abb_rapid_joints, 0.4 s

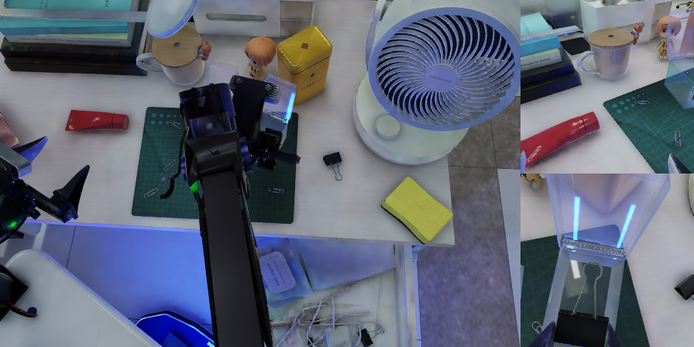R joints 45 138 124 -47 21 26, 442 79 91, 57 7 -82, 25 -96 9, 30. L joints 1 2 0 -10 -3 2, 233 312 115, 97 6 -24, 5 -100 -2, 88. Camera 219 -117 735, 26 23 -94, 57 -82 -5
T_ROB_R: MoveAbsJ [45.4,137.8,124.3,-46.8,20.7,25.7], vmax, fine, tool0;
T_ROB_R: g_MoveTo 30.4;
T_ROB_L: MoveAbsJ [1.0,2.3,0.3,-10.3,-3.0,1.7], vmax, fine, tool0;
T_ROB_L: g_MoveTo 87.8;

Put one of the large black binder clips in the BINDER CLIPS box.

T_ROB_R: MoveAbsJ [45.3,138.7,122.4,-44.3,20.7,25.7], vmax, fine, tool0;
T_ROB_R: g_MoveTo 0.0;
